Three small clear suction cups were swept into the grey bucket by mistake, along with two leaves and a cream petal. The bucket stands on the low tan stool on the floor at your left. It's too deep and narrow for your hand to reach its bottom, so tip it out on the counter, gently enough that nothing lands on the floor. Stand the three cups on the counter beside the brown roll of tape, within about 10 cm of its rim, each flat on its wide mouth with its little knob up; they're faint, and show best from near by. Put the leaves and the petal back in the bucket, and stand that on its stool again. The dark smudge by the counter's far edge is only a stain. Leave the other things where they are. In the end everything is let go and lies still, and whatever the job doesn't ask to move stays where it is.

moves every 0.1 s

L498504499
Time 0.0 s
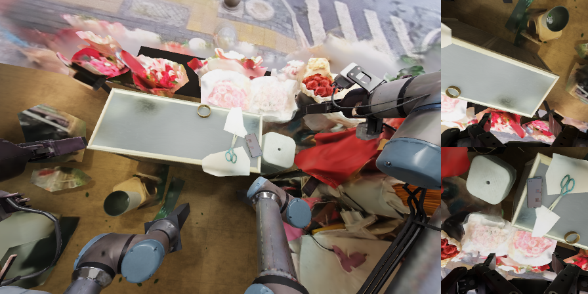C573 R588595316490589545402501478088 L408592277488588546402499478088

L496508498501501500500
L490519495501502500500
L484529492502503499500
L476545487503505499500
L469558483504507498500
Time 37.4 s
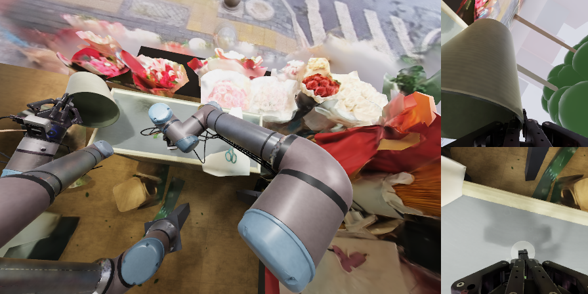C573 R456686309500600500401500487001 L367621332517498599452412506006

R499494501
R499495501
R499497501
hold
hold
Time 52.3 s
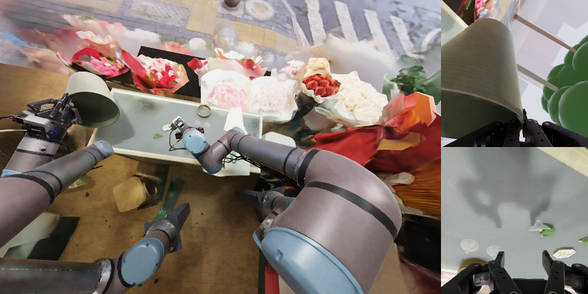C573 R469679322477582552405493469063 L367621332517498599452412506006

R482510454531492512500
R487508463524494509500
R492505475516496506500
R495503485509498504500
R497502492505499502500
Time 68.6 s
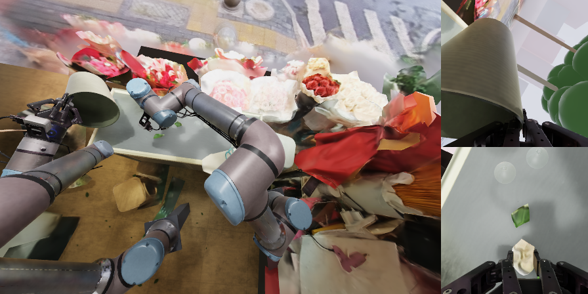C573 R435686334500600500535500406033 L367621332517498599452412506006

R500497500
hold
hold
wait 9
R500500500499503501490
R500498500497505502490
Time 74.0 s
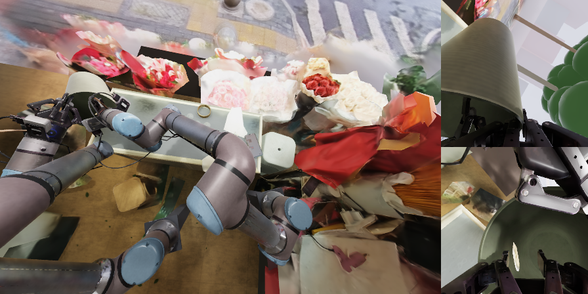C573 R371650331424550542486425565049 L367621332517498599452412506006

hold
hold
hold
hold
hold
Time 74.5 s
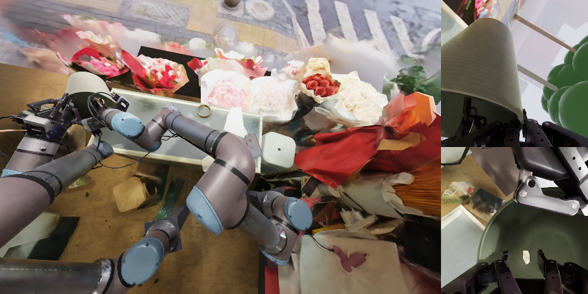C573 R370650332424550542486425565049 L367621332517498599452412506006

hold
hold
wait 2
R505498497
R510494495
R523485487501499500500
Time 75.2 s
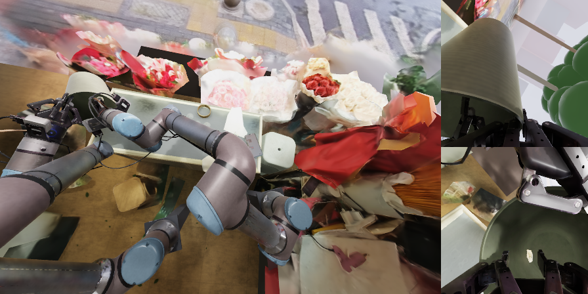C573 R371650331424551541486425565049 L367621332517498599452412506006

R534475481501498500500
R544469476504492498500
R551466474506487496500
R552474478506485493500
R552483483505484490500
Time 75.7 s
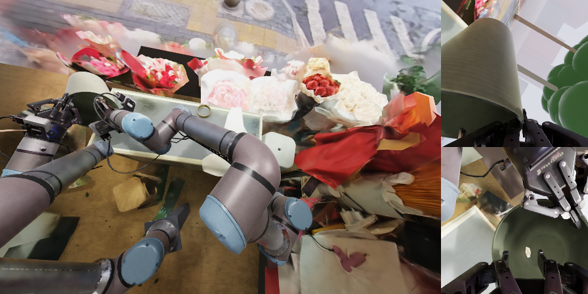C573 R384642324423552537478423560049 L367621332517498599452412506006

R556501494498493486500
R559517503491502483500
R564531511484513481500
R568541517478522479500
R571547520475528478500
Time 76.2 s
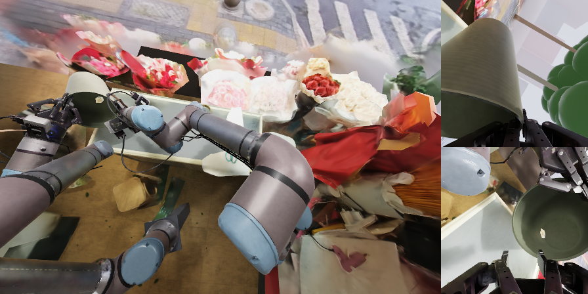C573 R401648325434568533468435569049 L367621332517498599452412506006

R573551522473532478500
R574552522473533477505
R574553523473534477505
R575553523473534477506
R574551523473534477506
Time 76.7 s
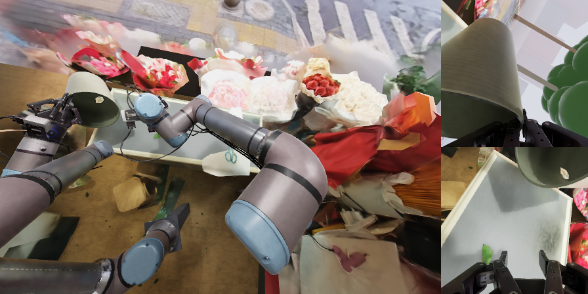C573 R423664332464589528483465592053 L367621332517498599452412506006

R574551523472534477500
R573553522472535477500
R567553520474532479500
R561553518477529481500
R547549514483522485500
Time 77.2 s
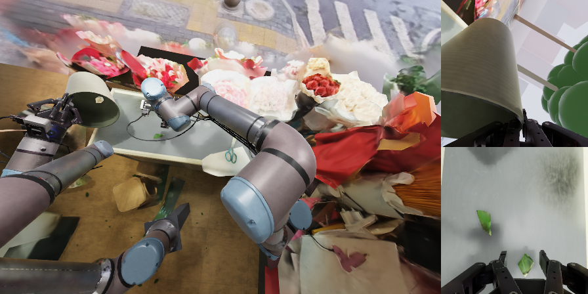C573 R443680338492599508511492599054 L367621332517498599452412506006

R534546510487516489500
R521537507492510493500
R512528505495506496500
R507518503498503498500
R504511502
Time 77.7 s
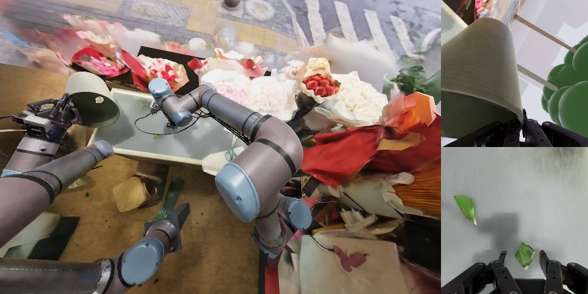C573 R450690340500600500522500598054 L367621332517498599452412506006

R502506502
R501503501
R501502501
R501501501
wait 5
R500501500
R500502500
R500503500
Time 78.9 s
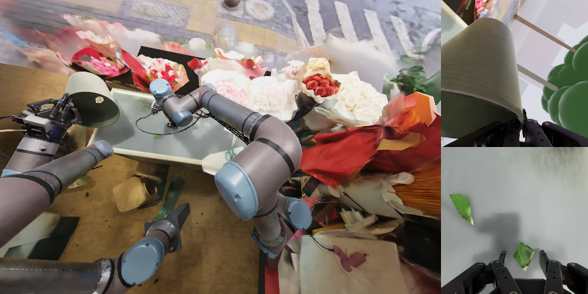C573 R450692340500600500522500597054 L367621332517498599452412506006

R501504500
R501504500
R501504500
R500504500
R500504500
